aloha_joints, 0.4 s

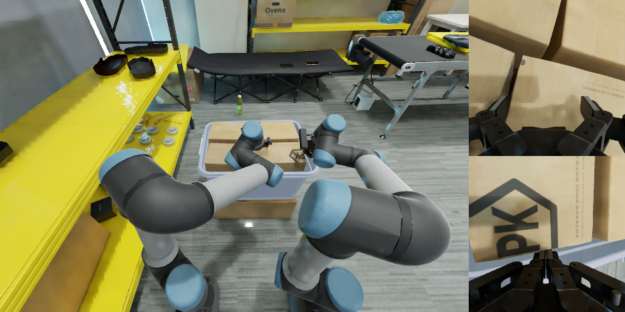R joints -199 -89 113 -137 -79 -106, 583 -262 550, 42 5 -91, 91 -2 42, 1. L joints -221 -82 109 -148 -77 -53, 589 -18 557, 51 -16 -84, 18 -94 29, 85. Camera -120 77 1240, 69 3 -72, 2 -100 -2
[-3.862, -1.423, 1.900, -2.577, -1.353, -0.925, 1.00, -3.478, -1.545, 1.972, -2.394, -1.381, -1.856, 0.01]

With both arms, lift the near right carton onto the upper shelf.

[-3.836, -1.501, 1.776, -2.433, -1.436, -0.922, 1.00, -3.540, -1.601, 1.798, -2.092, -1.220, -1.935, 0.00]
